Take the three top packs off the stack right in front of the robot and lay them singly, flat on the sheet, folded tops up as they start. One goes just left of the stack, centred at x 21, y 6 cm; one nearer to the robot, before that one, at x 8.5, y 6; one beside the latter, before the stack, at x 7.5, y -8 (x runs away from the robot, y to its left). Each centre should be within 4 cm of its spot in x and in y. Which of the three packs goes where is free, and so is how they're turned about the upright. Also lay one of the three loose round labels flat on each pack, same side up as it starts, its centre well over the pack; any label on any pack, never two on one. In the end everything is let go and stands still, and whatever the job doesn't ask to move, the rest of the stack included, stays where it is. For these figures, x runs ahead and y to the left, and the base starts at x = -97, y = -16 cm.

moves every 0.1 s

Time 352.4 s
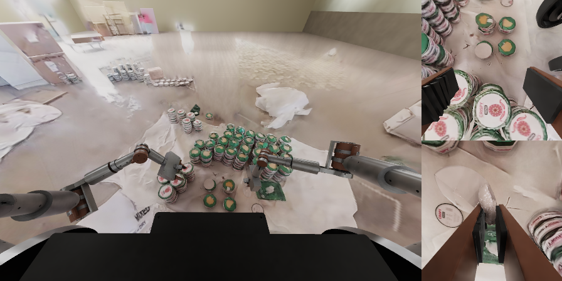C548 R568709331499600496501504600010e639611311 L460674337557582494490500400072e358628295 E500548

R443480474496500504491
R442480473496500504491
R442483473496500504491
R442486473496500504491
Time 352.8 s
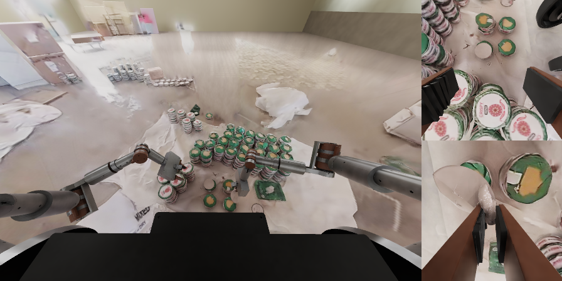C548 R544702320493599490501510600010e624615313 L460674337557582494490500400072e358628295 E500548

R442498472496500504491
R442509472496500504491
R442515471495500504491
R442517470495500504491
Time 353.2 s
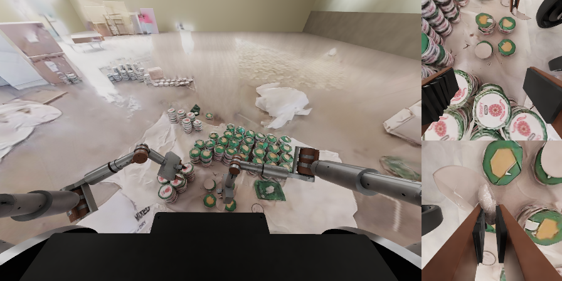C548 R520705309487598484501516599010e605620310 L460674337557582494490500400072e358628295 E500548

R445518472496500504491
R447519475497500503491
R464523492500500502491
R479525507503500501491
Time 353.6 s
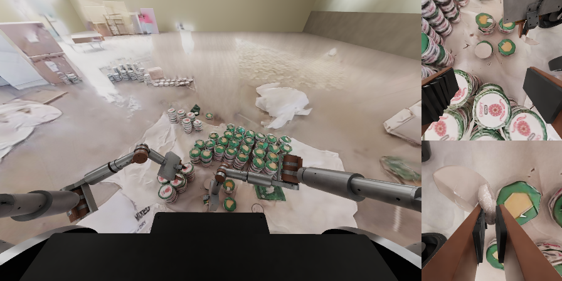C548 R501714304483597483500517599010e588624303 L460674337557582494490500400072e358628295 E500548

R493526519505500500491
R497523523506500500491
R500518525506500500491
R500513524506500500491
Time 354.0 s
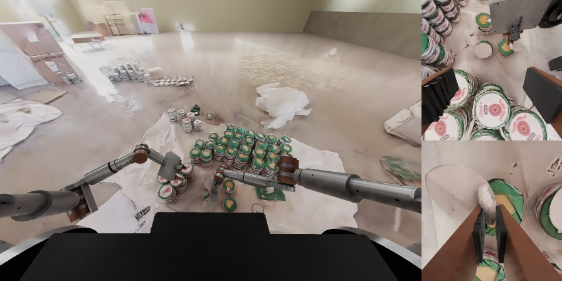C548 R500723313483598491500509600010e583623301 L460674337557582494490500400072e358628295 E500548

R500510523506500500491
R500510522506500500491
R500507517505500500491
R500505511
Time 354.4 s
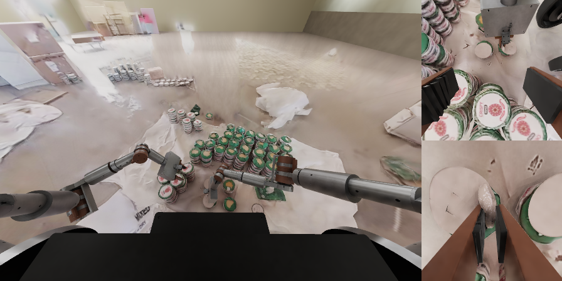C548 R500727321483599499500501600010e581623301 L460674337557582494490500400072e358628295 E500548

R500502506501500500521
R500500502501500500521
R500500500500500500510
hold
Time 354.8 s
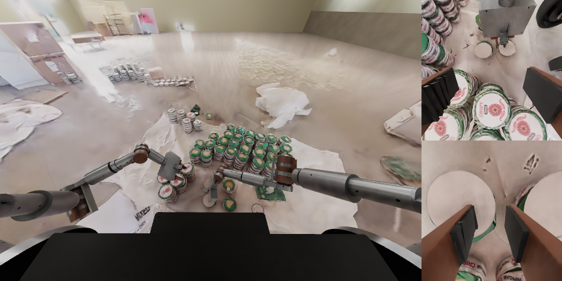C548 R501727322483599500500501600030e581622302 L460674337557582494490500400072e358628295 E500548

hold
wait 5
R500490500
R500479500
R505465500501499500500
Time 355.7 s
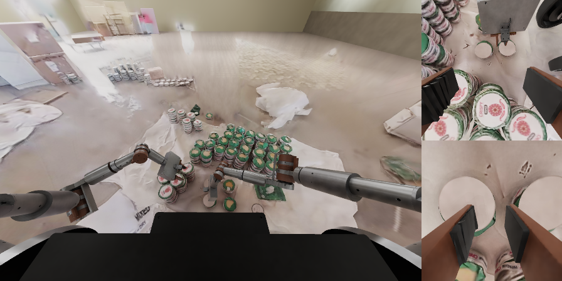C548 R501720322483599499500501600030e584621304 L460674337557582494490500400072e358628295 E500548

R512457500501498499500
R532472498501494497500
R549490496501492496500
R560501494501491495500
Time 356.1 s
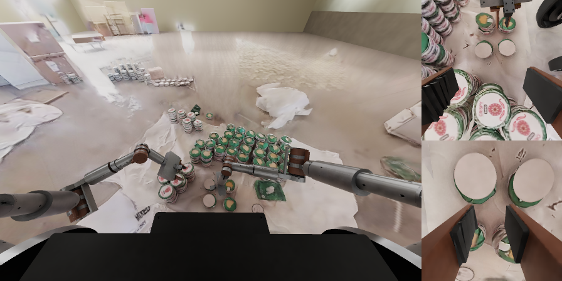C548 R515710321488599500492499600030e599619310 L460674337557582494490500400072e358628295 E500548

R564506493501490495500
R565507492501490495506
R566507492501490494506
R566507492501490494505
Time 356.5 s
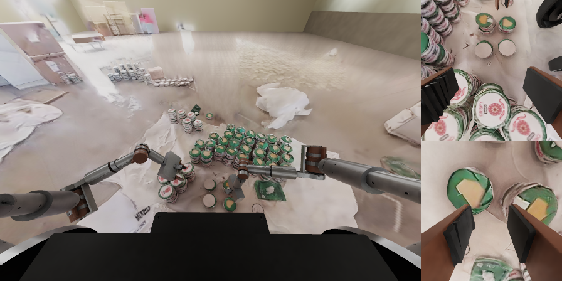C548 R542713318495600500476499597037e620617312 L460674337557582494490500400072e358628295 E500548

R566507491501490495500
R564511491500492496500
R563514491500495497500
R563517492
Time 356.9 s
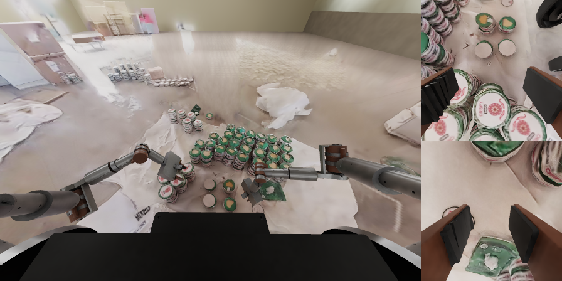C548 R568717314500600500467500594039e639613309 L460674337557582494490500400072e358628295 E500548

R561520491
R547516493
R532510495
R514505497
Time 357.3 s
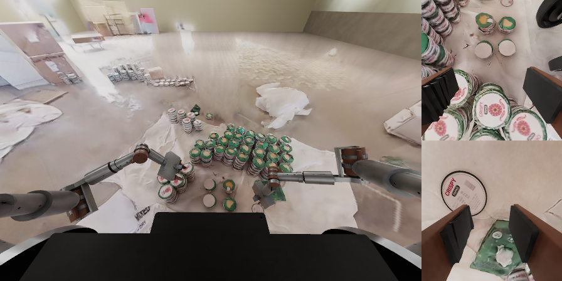C548 R585723311501600500467500594039e651610305 L460674337557582494490500400072e358628295 E500548

R505502499
hold
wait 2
R497507497
R495514494
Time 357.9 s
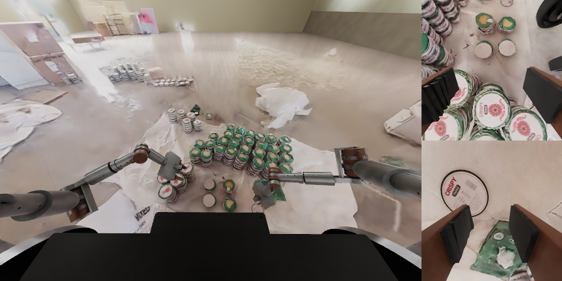C548 R585725310500600500466500594039e651611304 L460674337557582494490500400072e358628295 E500548

R495523492
R495530493
R497525495
R499518497
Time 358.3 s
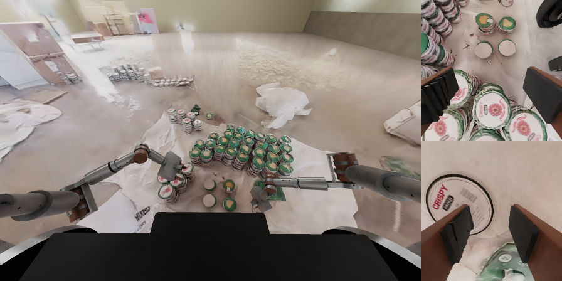C548 R583735308501600500466500594039e646616301 L460674337557582494490500400072e358628295 E500548

R500510499
R500505499
R500502500501500500461
R500501500500500500461
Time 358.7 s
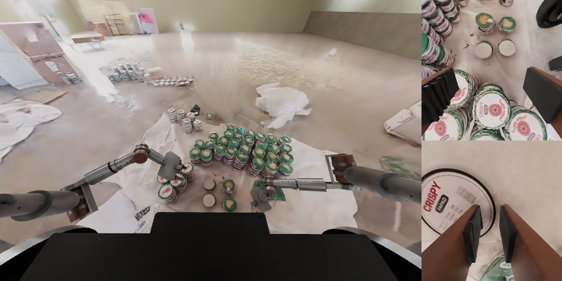C548 R584737308501600500466500594015e646618301 L460674337557582494490500400072e358628295 E500548

R500500500500500500481
R500500500500500500489
R500501499500501500489
R500500500500501500489
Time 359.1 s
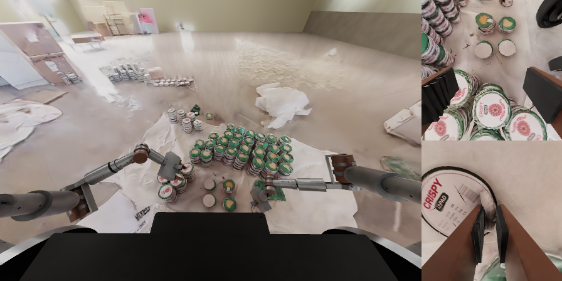C548 R584737308501600500466500594011e646617301 L460674337557582494490500400072e358628295 E500548

R500488500
R500475500
R500458501
R500446502
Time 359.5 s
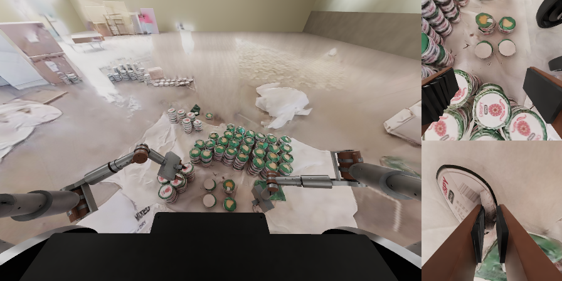C548 R583724307501600500467501594011e650613303 L460674337557582494490500400072e358628295 E500548

R500454503
R500467502
R500483501
R500495501
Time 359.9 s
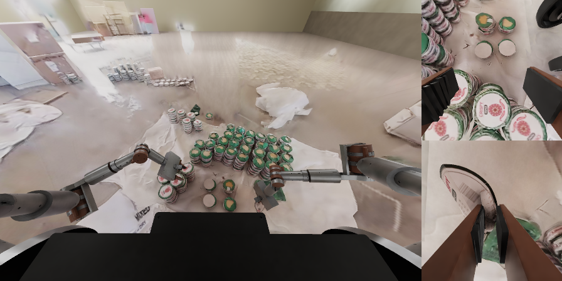C548 R583712307500600500466500594011e653607306 L460674337557582494490500400072e358628295 E500548

hold
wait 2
R489496498499495499490
R478491495497491498490
R456486492495484497490
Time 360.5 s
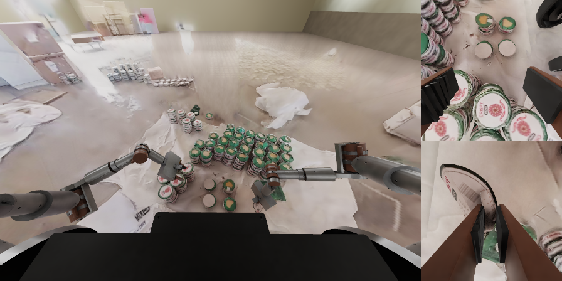C548 R577710306504600497457504590011e646608309 L460674337557582494490500400072e358628295 E500548

R442483489493478496490
R433495488492475496490
R434508488492475495490
R442518494495482498490
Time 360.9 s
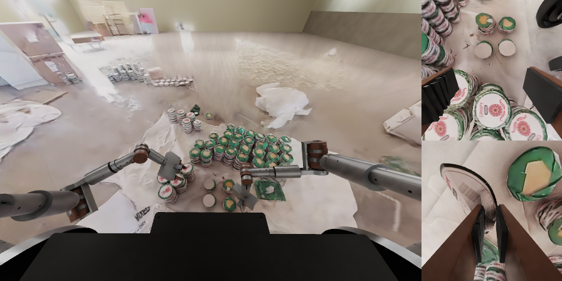C548 R552710302513599489430517569011e618614315 L460674337557582494490500400072e358628295 E500548

R452525502499488501490
R467528510502494503490
R473527514504499505490
R480521517504501505490
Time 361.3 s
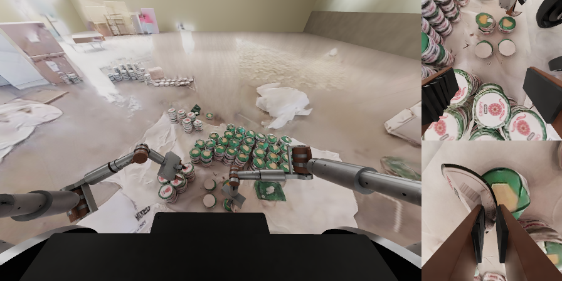C548 R538721307509599493424511565011e604618312 L460674337557582494490500400072e358628295 E500548

R480514515504500505490
R480511516504500505490
R481511515504500505490
R486508511503500503490
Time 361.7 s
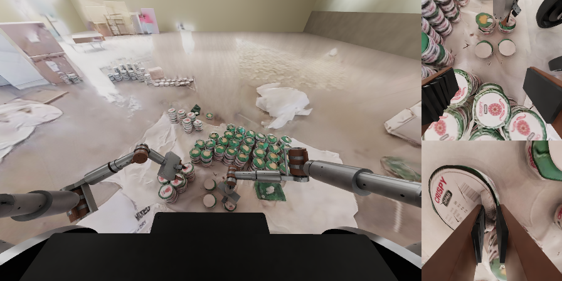C548 R530725314502600499424502565011e600619310 L460674337557582494490500400072e358628295 E500548

R490505507502500502490
R495503504501500501520
R499501501500499500520
R500500499500499500509
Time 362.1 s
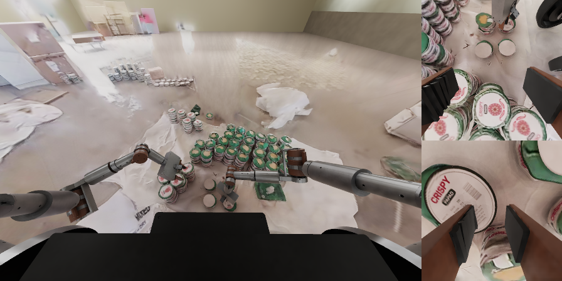C548 R528726315500600501424500565030e598620310 L460674337557582494490500400072e358628295 E500548

hold
hold
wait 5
R500487500
R500474500
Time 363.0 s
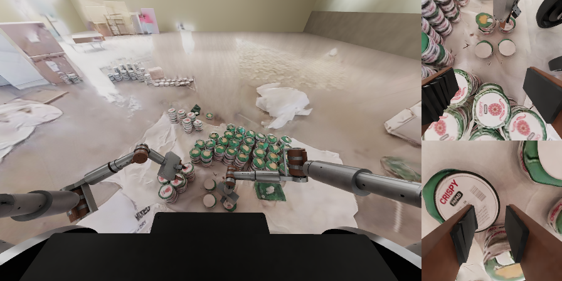C548 R529723314501600500423500564030e600619311 L460674337557582494490500400072e358628295 E500548

R503461503499506502500
R507453505498512504500
R514460508497522506500
R518469509496530508500
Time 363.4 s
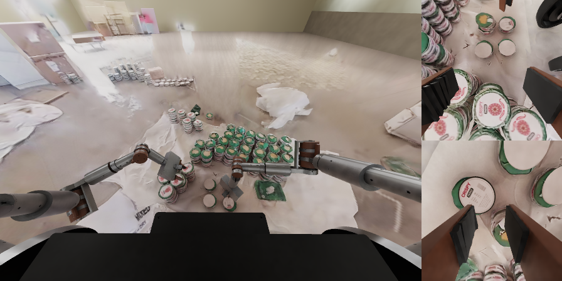C548 R532706317493600498442498582030e612613316 L460674337557582494490500400072e358628295 E500548

R521473510495532508500
R522474509495531508500
R517480507497524506500
R513487505498516504500
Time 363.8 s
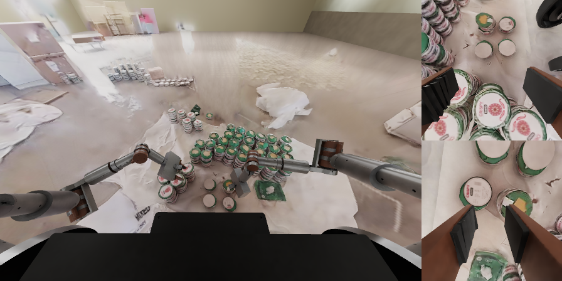C548 R539696320482598497479499598030e629611315 L460674337557582494490500400072e358628295 E500548

R506494502499507502500
R503499501
hold
hold
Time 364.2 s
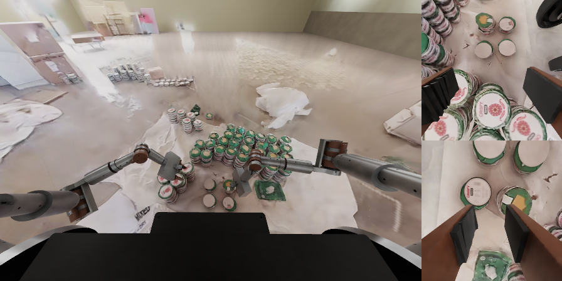C548 R541695320481598498483499599030e631611314 L460674337557582494490500400072e358628295 E500548

hold
hold
hold
hold
